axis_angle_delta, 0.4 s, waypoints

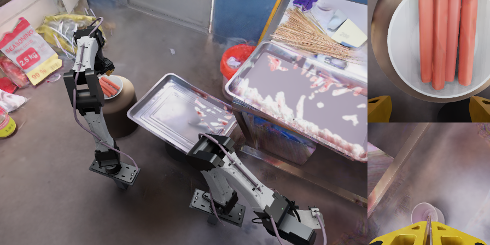R 40 -483 335, 57 -50 -65, -82 -44 -38, 2. L 312 421 401, 5 16 -99, 95 -31 0, 60. Camera -292 -201 1208, 52 20 -83, 35 -94 0

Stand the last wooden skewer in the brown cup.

right position: 2.1 1.1 -6.3; rotation: 0.97 -0.07 -0.23 3.7; gripper: 0.0
left position: 0.0 0.0 0.0; rotation: -0.67 0.09 -0.74 0.1; gripper: 6.0
